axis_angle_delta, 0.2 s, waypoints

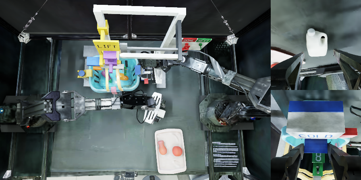R 199 -54 162, 1 76 -65, -100 -3 -5, 43. L 4 -160 41, -18 -48 -86, 93 -36 0, 59. Camera 1 -1 899, 14 -3 -99, 0 -100 3

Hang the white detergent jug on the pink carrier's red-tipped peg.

right position: -0.3 -0.6 -1.5; rotation: 0.89 0.44 -0.13 3.5; gripper: 0.0
left position: -0.1 -0.3 -1.0; rotation: 0.44 -0.90 0.00 0.5; gripper: 6.0
